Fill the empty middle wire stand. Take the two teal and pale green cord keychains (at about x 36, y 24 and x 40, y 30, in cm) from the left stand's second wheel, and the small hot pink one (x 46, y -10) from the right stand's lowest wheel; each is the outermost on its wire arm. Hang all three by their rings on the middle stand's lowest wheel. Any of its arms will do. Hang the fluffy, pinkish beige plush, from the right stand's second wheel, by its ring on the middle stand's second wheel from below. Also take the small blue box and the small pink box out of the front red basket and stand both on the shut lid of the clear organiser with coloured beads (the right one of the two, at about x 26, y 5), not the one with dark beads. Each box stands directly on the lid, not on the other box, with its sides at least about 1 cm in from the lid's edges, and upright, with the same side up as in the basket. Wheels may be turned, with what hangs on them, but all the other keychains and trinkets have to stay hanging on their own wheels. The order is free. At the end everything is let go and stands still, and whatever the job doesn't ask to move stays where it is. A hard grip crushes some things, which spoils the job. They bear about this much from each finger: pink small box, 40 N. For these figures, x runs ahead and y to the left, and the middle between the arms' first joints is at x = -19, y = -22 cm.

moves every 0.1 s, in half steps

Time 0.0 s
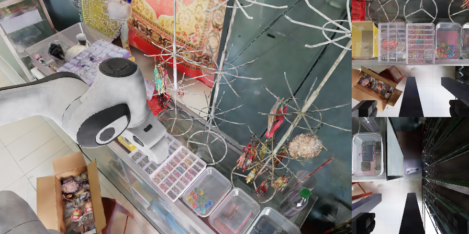C552 R591646230500600501571501430079e511560147 L480643337501600500574500433078e401560251

R484500521502492499460 L491502521502494499482
R470498540502484496460 L481506543502486499482
R454498564506474494460 L470510568503478498495
R442500580507468496460 L462514587503472498509
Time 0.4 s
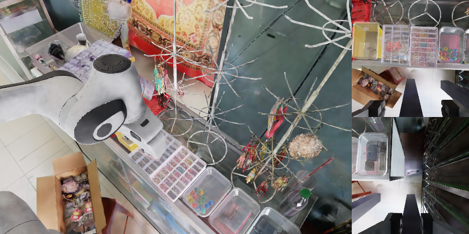C552 R587645235502600502576499435010e512560146 L477643341503600502578499437061e402559252

R438500584507466496480 L464520593503470501500
R439502586508464498500 L463524595503470501500
R442504587508464498500 L466528596502470503500
R443504589509464499500 L464530597502470503500
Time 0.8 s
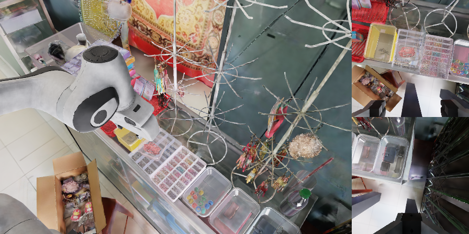C552 R578645247505600506586499449000e515559146 L471645353505600505586498449059e406557255

R457506566507474500500 L474526575502476503500
R458506568507476500500 L473528573502476503500
R459504572509474499500 L471532577502474503500
R452504585511472498500 L464536586502472503500
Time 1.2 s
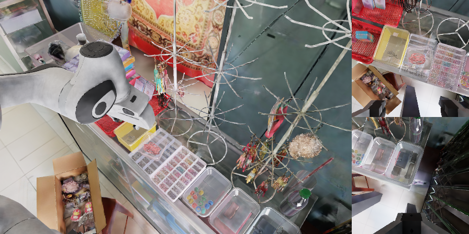C552 R573645255505599510591499458000e518558148 L467648362505600507591498458059e411555260

R461504569506478499500 L471532570500478504500
R461506573507478500500 L468538572500476504500
R461506580509476499500 L467542575502474503500
R455506591513474499500 L461546580502472503500
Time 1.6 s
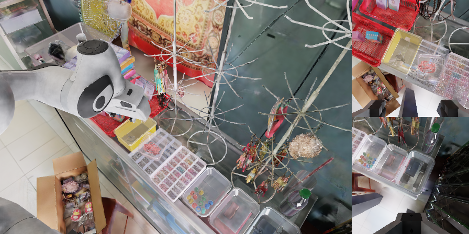C552 R566644267506598517595499470000e522556153 L462652372505600509595498470059e415553268

R464508574510480501500 L469540566500478504500
R465510576510482501500 L466544566500476504500
R467508582512482500500 L464548569500474504500
R463506595516480500500 L459554577502472503500
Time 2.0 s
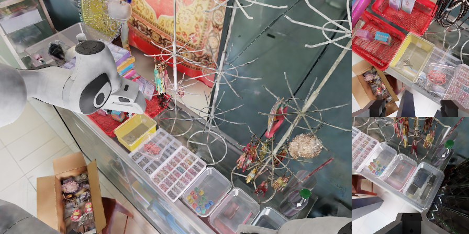C552 R561644277506597523598499479000e525554159 L457657380504599510598498481059e419553275

R468508576512484500500 L465546564500478504500
R470510580513484502500 L465552564500478504500
R473510585514486501500 L464556565500476504500
R471508598519484501500 L459562570500474504500
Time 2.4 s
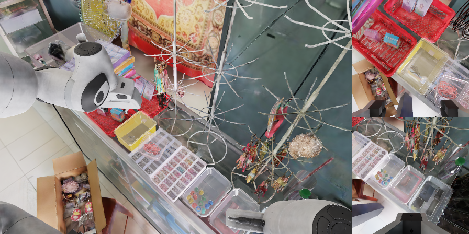C552 R557644288506595531599499486000e528553166 L452663387502599511600499492059e422553284

R474510580514488501500 L467554558500478504500
R475512584514488501500 L464558562500478504500
R478510589517490502500 L464560565502476503500
R475508600522488501500 L458564571501474502500
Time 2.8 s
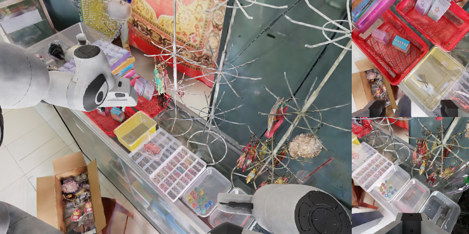C552 R554644299505592540600499491000e531553174 L446669394500599513600499502059e425554292

R480510581517490502500 L466554557499478503500
R482512580517492502500 L468556556499478503500
R484512576514492501500 L474552554500478500500
R483510575514492501500 L476550553500480500500
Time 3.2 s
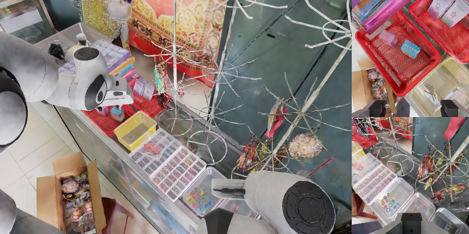C552 R551644310504588548600499494000e533553183 L441676401498599513599500512059e428557301

R484510567514494501500 L475546549500482500500
R486510559513494502500 L478542543500484500500
R487510549510496501500 L483536538500486500500
R490508543508496502500 L486532531500488500500
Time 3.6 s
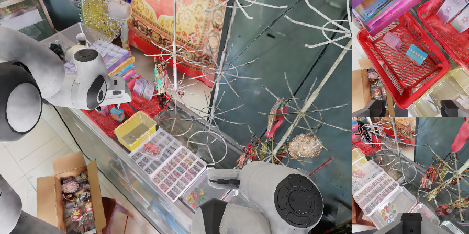C552 R550644317503585553600499496000e535554189 L438680405497599513598500518059e430559306

R491508536507496500500 L488528528500488500500
R491506533507496500500 L488526528500490500500
R490508531505496501500 L489526525500490500500
R490508531505496501500 L489524525500490500500
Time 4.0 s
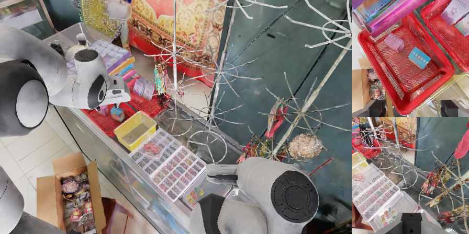C552 R549644320502583555600499497000e536555191 L437682407497599513598500521059e430560309

R491508528505496501500 L490524522500490500500
R492508523 L493520520500492500500
R493508516 L494518517500494500500
R495508512 L496516514
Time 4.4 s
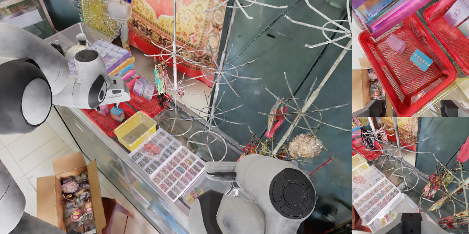C552 R549644322501582557600500498000e536556193 L436683408497599513597500522059e431561311

R496506509 L496514514
R495506507 L497514511
R497504506 L497514511
R499502503 L497512511
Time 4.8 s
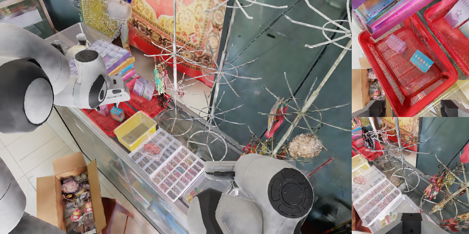C552 R548645324501582557600500499000e536556194 L436683409496599513597500524059e431561312

L498510508
L500506504
hold
hold
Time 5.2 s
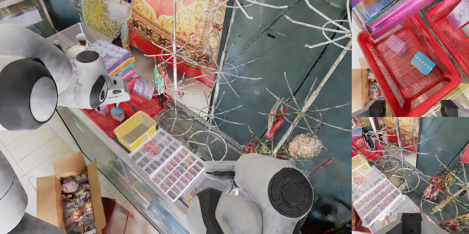C552 R548645324501582557600500499000e537556195 L436685410496599513597501525059e432562313

L502496499
L502496496
L502496496
L502496496
L502496496
L502496496
L501496497
L500496496
L498496497
L498496497
L498496497
L500498496
L500500496
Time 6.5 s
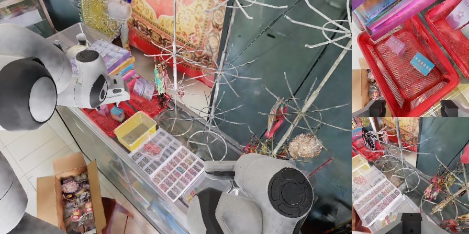C552 R548645324501582557600500499000e537556195 L436684410496599513597500524059e431562313

L500500496
L500502496
R507512508499510498500 L500504500500492500492
R514526517497518499500 L500508507500482500492
R525548534496532500500 L498514517500470500500
R532568551495540503500 L499520526498460501505
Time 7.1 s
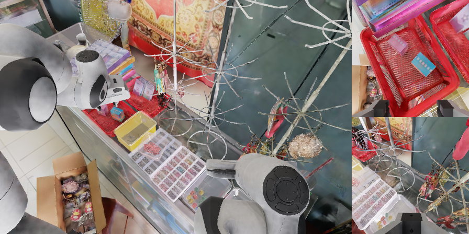C552 R551647324507583555599499489000e538557197 L436684410496599513594499534051e432562313

R523562551498534504500 L500520528499468503500
R522570561498534504500 L499526538498464504500
R522572566499534503500 L499530547498458504500
R522572566498530501500 L499534554498452504500
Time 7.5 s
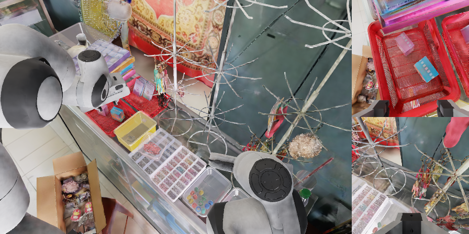C552 R555655329514584553597500475000e540560205 L436686412495599513587498549051e433563315

R520572562500526500500 L499536558499448505500
R522558534499518498500 L499538558497446506500
R525546507499514498500 L500538560497446506500
R529528478502508499500 L500538560497446506500
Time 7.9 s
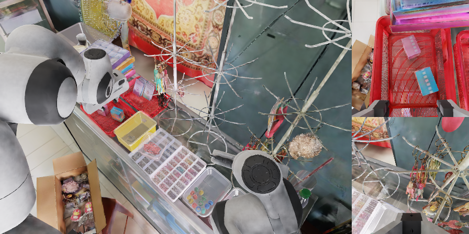C552 R559663333519584550593500464000e539564213 L435690417492599510568499573051e437568321

R533516460502506499500 L500540560499446505500
R536512447 L498556557499452505500
R537510437 L498570552499458505500
R542504436 L499580542499472505500
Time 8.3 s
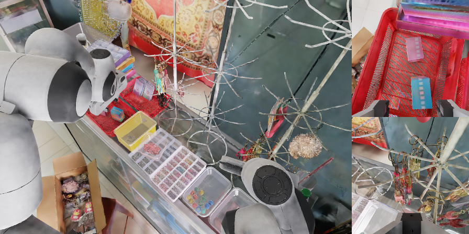C552 R565665328521584550593500462000e540563211 L435696422491599507549499587051e440573327

R547500438 L499582535500484507500
R555500443 L499562531500494507500
R556500449502498499500 L501540530501498506500
R557502458 L503522529
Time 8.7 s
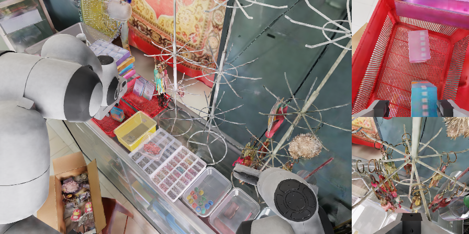C552 R575665321522584550592499461000e543562208 L435703423489599504545502589051e443578331

R557502467 L504510528
R559502478 L503508526
R561502485 L504508523
R560502495 L502510520
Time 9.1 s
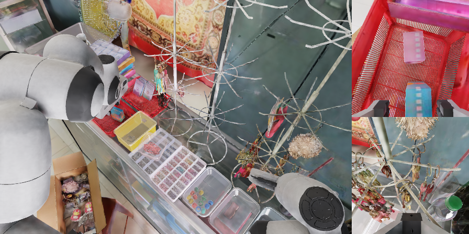C552 R585664318522583551592499461000e547562206 L435704425489599505545501589051e443579332

R560504504 L501510513
R561504518500500500500 L498508508
R562508531 L498502504
R560512544 L496498500
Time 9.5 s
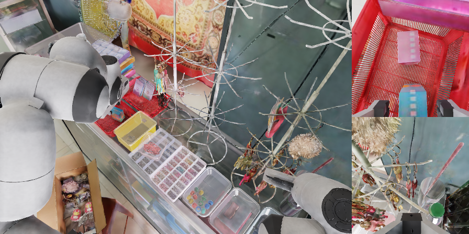C552 R594663318523583551592499461000e551562206 L436705426487599505545501589051e445581333

R559516554 L497496499
R544506528506498499500 L499496498
R530492499514496496500 L501496497
R508486463521496492500 L501496497
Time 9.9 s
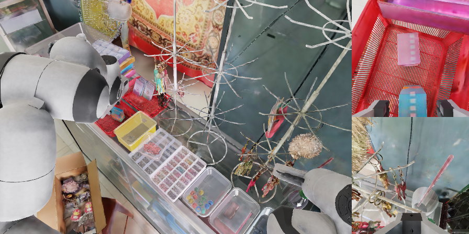C552 R601662322524581554592499461000e555564208 L435705426487599506545501589051e445581333

R491484433526496492500 L502496496
R480488426521496492500 L501496497
R457498418515498494500 L501496497
R441508418510500494500 L501496497
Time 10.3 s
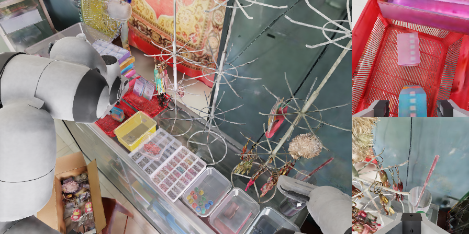C552 R601660314526572564593500462000e554563205 L435705426487599506545501589051e445581333

R425516419507500496500 L501496497
R407526436502502499500 L501496497
R402532450497502502500 L501496497
R401536465492504502500 L500498496
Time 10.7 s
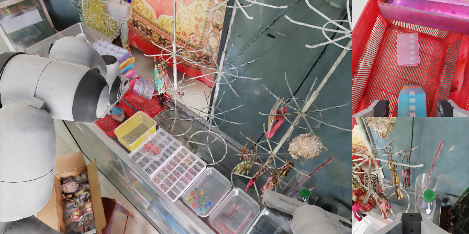C552 R591664305528571565592500460000e547560204 L435705426487599506545501589051e445581333

R424526477494502501500 L500498496
R427526489496504500500 L500500496
R427526498497506499500 L500500496
R418532506499508498500 L499500494
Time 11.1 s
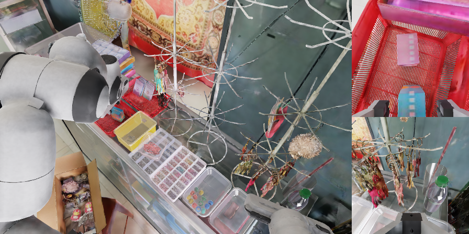C552 R578668303529573562590500457000e540560205 L435705427487599506545501589051e445581333

R432530510 L499500494
R438532524501504497500 L500500496
R453532534502506496500
R458528543504508495500
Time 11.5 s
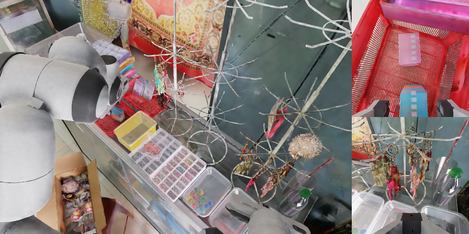C552 R568671304531572562589501454000e534562209 L435705426487599506545501589051e445580333

R461526548506508494500
R466524545504506495500
R473522541503506494500
R480518537503506494500e459528540
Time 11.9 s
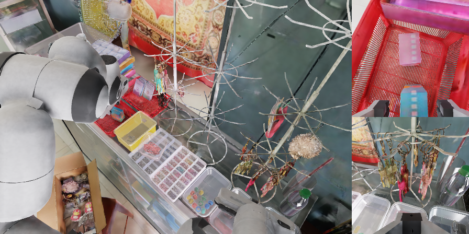C552 R562673309534571562587501451000e530565214 L435704426487599506545501589051e445580333

R485516534503504494500
R484514532504504495500
R485514530503504498500
R484514528503504498500
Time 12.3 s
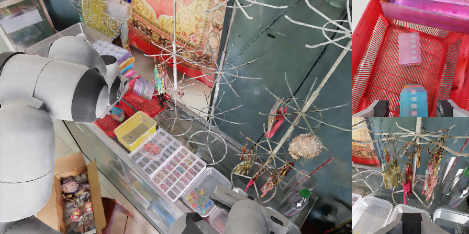C552 R560674311536570562587500450000e526567217 L435705426487599506545501589051e445580333

R486514527503504498500e464522526
R488512523e468520521
R490512519
R491512517
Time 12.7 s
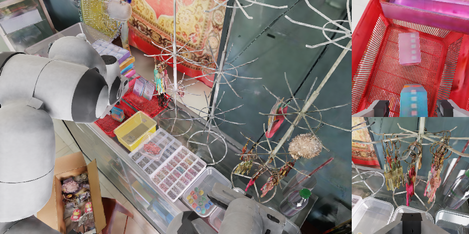C552 R560674312537569562586499449000e524568218 L435705426487599506545501589051e445580333

R495512515
R495510515
R495510512
R493508508
